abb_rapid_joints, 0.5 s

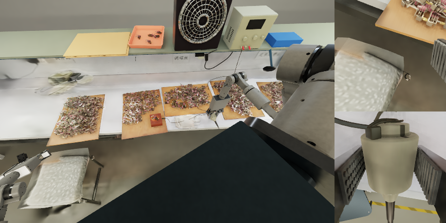R joints -107 74 115 -99 40 91 9, 343 -569 43, 0 0 -100, -28 -96 0, 45. L joints 74 105 -95 -79 10 44 -17, 602 436 108, 73 0 -68, 0 -100 -1, 81. Torso joints 257. Base. Head -31 54. Camera 53 -32 833, 50 -30 -81, -51 -86 0
T_ROB_R: MoveAbsJ [-107.1,74.1,115.0,-98.7,40.1,91.5,8.8], vmax, fine, tool0;
T_ROB_R: g_MoveTo 44.5;
T_ROB_L: MoveAbsJ [74.4,104.5,-94.9,-79.1,9.8,44.1,-17.5], vmax, fine, tool0;
T_ROB_L: g_MoveTo 80.6;
Set_torso [257.0];
Set_base [0.0,0.0,0.0];
Set_head [-31.5,54.4];

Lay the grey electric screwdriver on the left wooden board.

T_ROB_R: MoveAbsJ [-107.5,73.1,116.3,-101.4,41.4,94.2,9.9], vmax, fine, tool0;
T_ROB_R: g_MoveTo 31.7;
